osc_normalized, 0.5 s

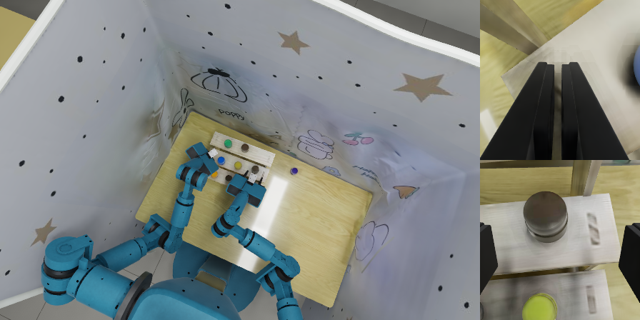R 513 6 189, 64 -3 -77, -6 -100 -1, 60. L 546 220 134, 50 -9 -86, -51 -83 -21, 3. Camera 326 -16 1416, 19 8 -98, 40 -92 0

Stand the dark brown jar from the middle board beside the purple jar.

[0.042, 0.054, -0.029, -0.009, -0.001, -0.025, -0.65, 0.000, 0.000, 0.000, 0.000, 0.000, 0.000, 0.91]
